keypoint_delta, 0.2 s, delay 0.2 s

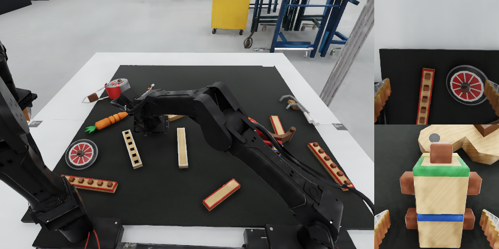R -139 538 606, 0 79 62, 100 1 -2, 80. L -453 345 396, -25 97 1, 1 0 100, 86. Camera 566, -1 66 76, 100 1 0

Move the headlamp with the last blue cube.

R500502503502498503502497502 L500500500
